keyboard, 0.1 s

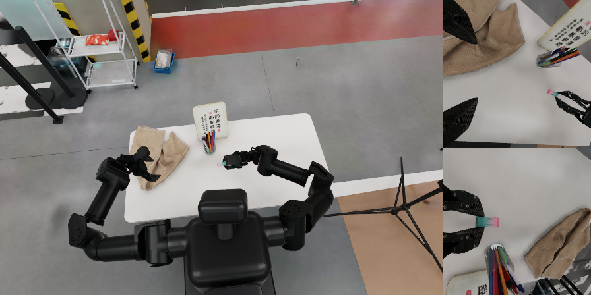R -13 1354 635, -59 78 21, -19 -38 90, 20. L -364 1269 566, 50 82 28, 47 0 -88, 95. Camera 1437, -2 88 48, 100 2 0

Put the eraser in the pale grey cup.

R> a3 r8 w3 i3 q4 l2 x20
